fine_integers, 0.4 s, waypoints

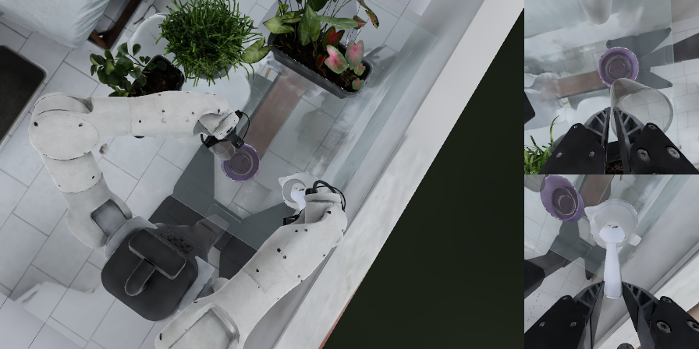R 304 -268 371, -10 -9 -99, 60 -80 1, 24. L 396 102 266, 0 1 -100, -98 18 1, 4. Camera 302 -111 1191, 6 4 -100, 58 -82 0
30436,-26816,37124,29252,9657,-1858,2394,39567,10227,26583,-20101,24078,168,433

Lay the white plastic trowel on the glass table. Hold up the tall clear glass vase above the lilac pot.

30090,-30382,47141,26707,13856,-27,0,39671,23429,26672,-20189,24045,160,0
